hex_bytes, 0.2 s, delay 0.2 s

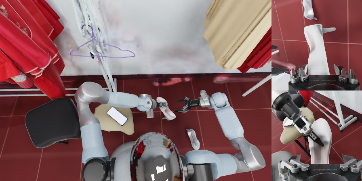R 293 1104 345, -80 60 5, 34 39 86, 103. L 210 1147 363, 55 81 22, -83 54 10, 68. Camera 1631, 0 92 39, 100 0 0

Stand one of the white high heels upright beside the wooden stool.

8A57938A78798B781E0007D88C2708721830819BB2
